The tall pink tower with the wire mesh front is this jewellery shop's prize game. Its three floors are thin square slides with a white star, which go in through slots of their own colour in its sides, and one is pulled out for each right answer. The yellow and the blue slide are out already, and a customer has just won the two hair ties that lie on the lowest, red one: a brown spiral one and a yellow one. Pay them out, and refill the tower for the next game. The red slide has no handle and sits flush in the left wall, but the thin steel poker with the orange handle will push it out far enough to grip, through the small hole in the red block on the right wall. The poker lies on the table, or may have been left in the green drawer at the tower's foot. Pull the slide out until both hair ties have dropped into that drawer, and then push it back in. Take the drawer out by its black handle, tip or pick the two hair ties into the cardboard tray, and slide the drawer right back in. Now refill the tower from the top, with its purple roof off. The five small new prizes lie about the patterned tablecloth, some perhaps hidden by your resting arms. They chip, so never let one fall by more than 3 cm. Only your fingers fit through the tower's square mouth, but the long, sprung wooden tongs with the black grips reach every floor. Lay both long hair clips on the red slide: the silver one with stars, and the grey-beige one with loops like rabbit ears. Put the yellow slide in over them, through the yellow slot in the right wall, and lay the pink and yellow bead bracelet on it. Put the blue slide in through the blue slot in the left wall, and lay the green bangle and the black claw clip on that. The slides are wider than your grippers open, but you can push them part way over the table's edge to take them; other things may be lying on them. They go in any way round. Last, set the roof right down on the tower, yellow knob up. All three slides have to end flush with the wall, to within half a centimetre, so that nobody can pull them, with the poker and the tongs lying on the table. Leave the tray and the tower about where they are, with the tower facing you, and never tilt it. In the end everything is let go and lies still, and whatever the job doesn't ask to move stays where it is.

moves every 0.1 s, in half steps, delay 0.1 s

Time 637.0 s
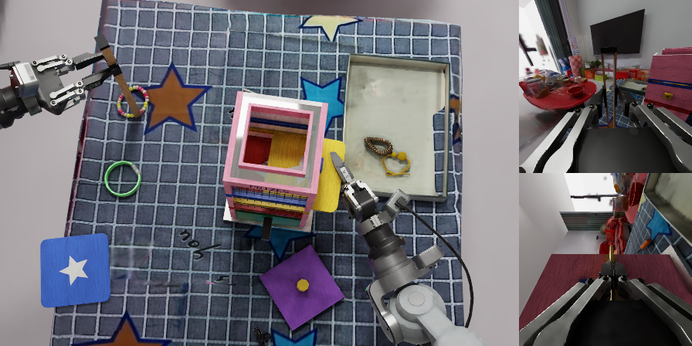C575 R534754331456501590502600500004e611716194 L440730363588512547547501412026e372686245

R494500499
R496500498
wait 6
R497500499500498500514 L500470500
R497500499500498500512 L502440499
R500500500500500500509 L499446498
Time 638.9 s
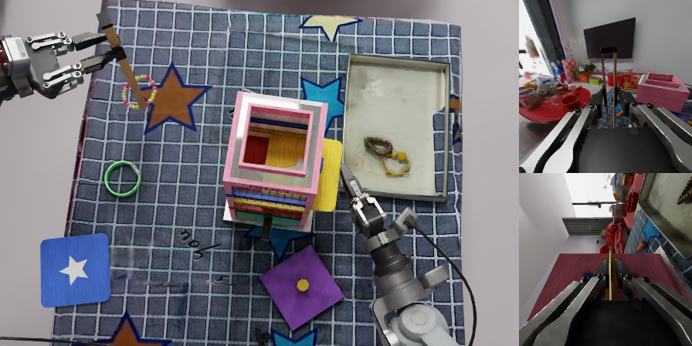C575 R539754324462501592501600500014e613712189 L449703357591513540540500408026e367675241

R520504469499512498500 L534434476502510499490
R515502483497508499500 L520460484
R507500495 L519462482501506502490
R507500503 L526452477501508504490
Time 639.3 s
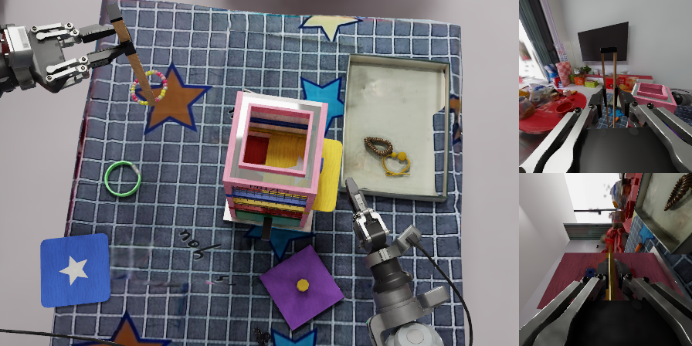C575 R541754319467501594501600499014e612711184 L455693353593513534534500406026e366672240

R508504502 L533434474504510502490e498496497
R508504502 L520460484503506501490e501502497
R508504502 L522464482503506501490
R507504503 L530458477502508503490
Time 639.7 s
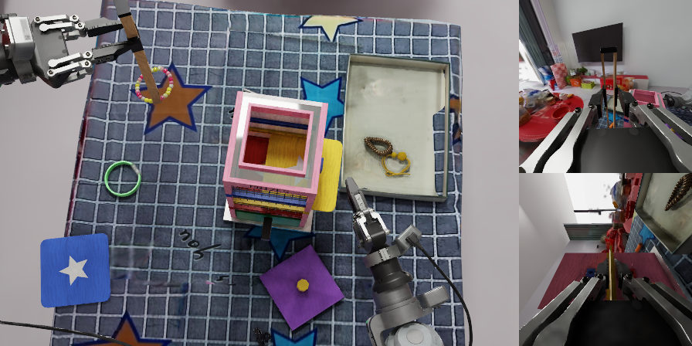C575 R541754319467501594501600499014e612711184 L459683350594513530530502405026e366671240

R507504503 L537438472505510504490
R507502503 L535438470506512505490
R507502503 L539442468507512507490
R506502501 L540440470507512507490
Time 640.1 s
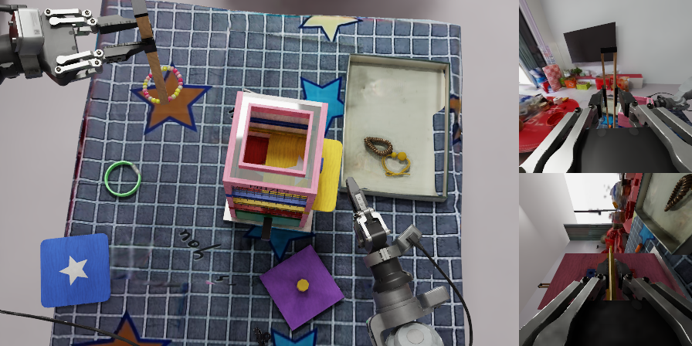C575 R541754319467501594501600499014e612711184 L466673344596516524523505403026e366670241

R506504501 L525462480505508504490
R506502501 L525464480506508505490
R506502501 L535460473506510508490
R506502501 L544444465508512509490
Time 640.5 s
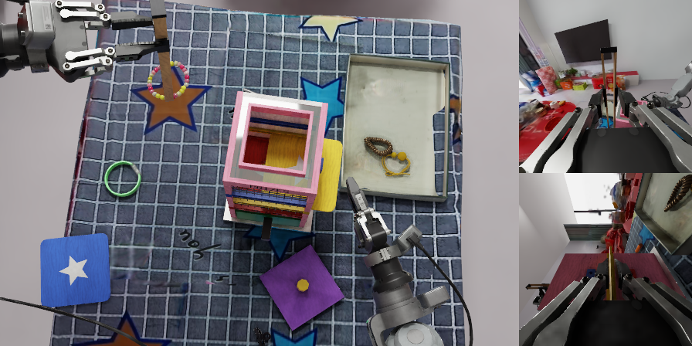C575 R541754319467501594501600499014e612711184 L474663339596521518516510402026e367669245

R504502502 L545448464507514507490
R504502502 L548450464506514505490
R504502502 L548452467505514504490
R504502502 L550456463501514502490e519512541
